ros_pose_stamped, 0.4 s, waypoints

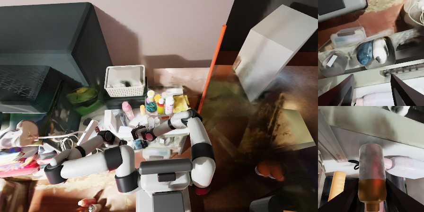R 379 150 63, 56 22 -80, -36 93 1, 34. L 250 259 88, 7 -2 -100, 23 97 0, 47. Camera -126 28 1225, 51 -3 -86, -8 -100 -1
right_pose: {position: {x: 0.3786, y: 0.1498, z: 0.0627}, orientation: {x: -0.171, y: 0.932, z: 0.061, w: 0.314}}
right_gripper: {position: 0.0336}
left_pose: {position: {x: 0.2500, y: 0.2588, z: 0.0879}, orientation: {x: 0.117, y: 0.992, z: -0.004, w: 0.038}}
left_gripper: {position: 0.0475}

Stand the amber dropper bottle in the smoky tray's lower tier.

right_pose: {position: {x: 0.3654, y: 0.1223, z: 0.0917}, orientation: {x: -0.160, y: 0.933, z: 0.055, w: 0.318}}
right_gripper: {position: 0.0276}
left_pose: {position: {x: 0.2502, y: 0.2587, z: 0.0880}, orientation: {x: 0.117, y: 0.992, z: -0.004, w: 0.038}}
left_gripper: {position: 0.0482}
